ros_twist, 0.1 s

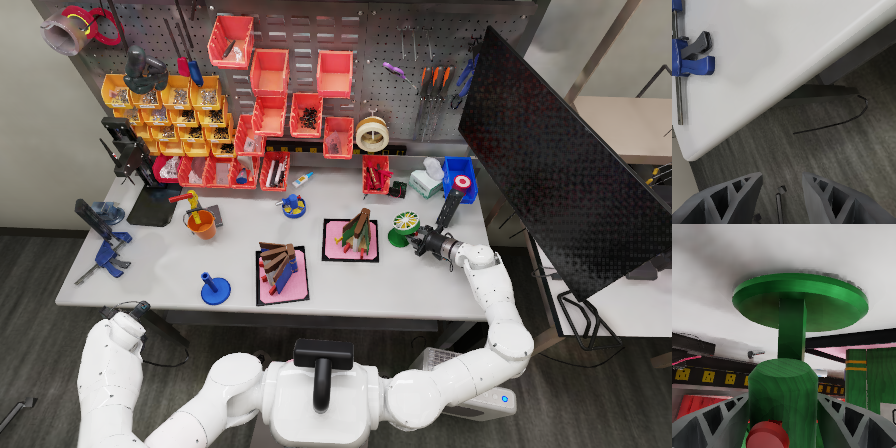R 602 -267 75, 60 68 -42, -77 63 -8, 34. L 173 603 153, 36 45 -81, -40 -71 -58, 21. Camera -113 -34 1198, 54 3 -84, 7 -100 1

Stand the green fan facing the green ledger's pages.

right_twist: {linear: {x: 0.006, y: 0.009, z: 0.014}, angular: {x: -0.54, y: 0.28, z: -0.03}}
right_gripper: {position: 0.000}
left_twist: {linear: {x: 0.000, y: 0.000, z: 0.000}, angular: {x: 0.00, y: 0.00, z: 0.00}}
left_gripper: {position: 0.022}
